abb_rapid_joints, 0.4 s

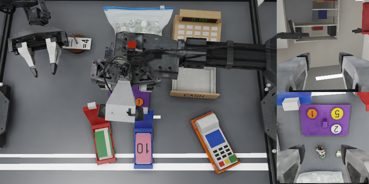R joints -7 29 -23 0 86 -93, 50 16 175, 1 1 -100, 5 100 1, 49. L joints 60 27 29 -43 107 -24, 104 244 131, -97 -19 -16, 20 -98 -1, 39. Camera -158 -16 826, 28 1 -96, 0 -100 -1
T_ROB_R: MoveAbsJ [-7.3,28.6,-22.7,-0.4,85.8,-92.9], vmax, fine, tool0;
T_ROB_R: g_MoveTo 48.8;
T_ROB_L: MoveAbsJ [59.7,27.3,28.6,-43.4,106.7,-23.7], vmax, fine, tool0;
T_ROB_L: g_MoveTo 39.4;

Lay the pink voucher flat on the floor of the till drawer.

T_ROB_R: MoveAbsJ [-1.1,23.6,-23.2,-0.2,90.9,-87.7], vmax, fine, tool0;
T_ROB_R: g_MoveTo 52.0;
T_ROB_L: g_MoveTo 40.5;
